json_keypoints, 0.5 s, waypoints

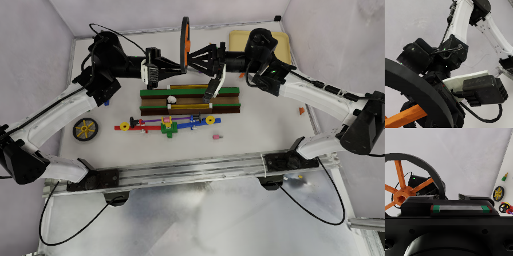R 251 -23 386, 16 99 0, 23 -4 -97, 31. L 198 7 414, -17 -98 -1, -70 13 -70, 9. Camera -145 5 885, 36 -2 -93, -9 -100 -2
{"right": {"points": [232.1, -141.3, 386.5, 244.9, -21.7, 410.8, 256.5, -23.8, 361.2]}, "left": {"points": [219.2, 125.3, 414.6, 188.3, 9.0, 403.6, 208.5, 5.3, 423.8]}}

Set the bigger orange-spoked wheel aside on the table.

{"right": {"points": [234.5, -178.0, 372.1, 272.9, -61.5, 375.8, 260.5, -67.1, 326.3]}, "left": {"points": [219.9, 125.8, 413.0, 192.7, 8.9, 404.0, 206.9, 6.2, 417.9]}}
